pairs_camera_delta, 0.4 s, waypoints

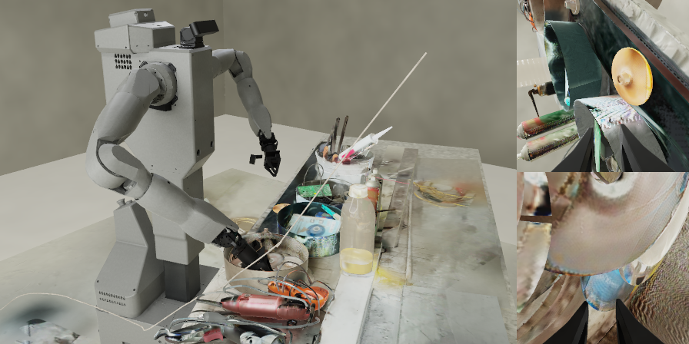R 41 348 1602, 68 70 23, 73 -63 -26, 22. L 75 4 2198, 15 78 -61, -9 62 78, 21. Camera 907, 0 -94 -34

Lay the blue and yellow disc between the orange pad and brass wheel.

R: position x=+2 y=+1 z=+4 rotation rx=+0.3 ry=-0.6 rz=-0.8 grip=+1 | L: position x=+0 y=+0 z=+0 grip=+2
